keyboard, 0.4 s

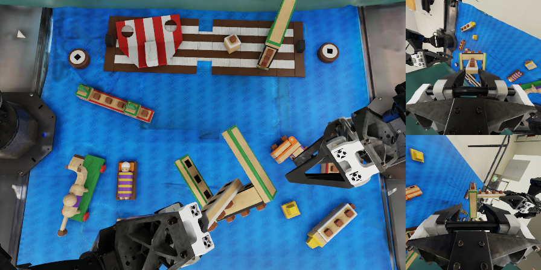R 145 407 38, -72 60 -36, -45 -79 -42, 59. L -17 371 -42, 57 80 19, -73 59 -34, 31. Camera 678, 0 98 20, 100 0 0

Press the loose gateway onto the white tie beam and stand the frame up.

R> a2 f25 w31 i2 e7 l9 L> a27 s50 e7 x31
